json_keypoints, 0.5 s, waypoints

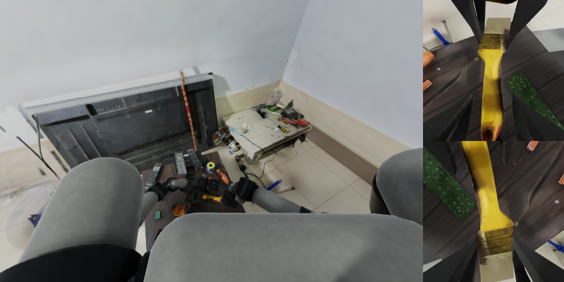R 348 -12 72, 10 23 -97, 93 -38 1, 36. L 365 75 67, -14 -78 -61, -98 18 0, 46. Base. Camera 63 59 755, 70 0 -71, 0 -100 1
{"right": {"points": [335.9, -40.4, 187.7, 322.4, -1.8, 71.4, 374.5, -22.9, 71.9]}, "left": {"points": [382.8, 169.1, 139.8, 332.9, 81.1, 67.2, 397.9, 69.3, 67.0]}, "base": [0.0, 0.0, 0.000]}

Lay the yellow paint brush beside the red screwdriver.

{"right": {"points": [335.9, -40.3, 187.7, 325.3, -3.0, 71.4, 371.6, -21.8, 71.9]}, "left": {"points": [383.0, 166.9, 138.8, 334.9, 79.0, 65.9, 395.8, 67.5, 65.9]}, "base": [-0.1, 0.0, 0.000]}
